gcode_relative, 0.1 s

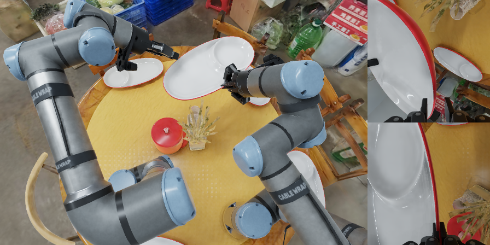R 370 -42 464, 38 44 -81, -53 -61 -59, 5. L 423 150 496, 32 -70 -64, 44 70 -56, 25. Camera -51 -5 1074, 39 10 -92, 24 -97 0

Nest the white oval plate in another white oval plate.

T1 G91 G1 X0.0 Y0.0 Z0.0 A0.0 B0.0 C0.0 S0.0
T2 G91 G1 X-4.0 Y8.5 Z8.1 A0.0 B0.0 C0.0 S24.2
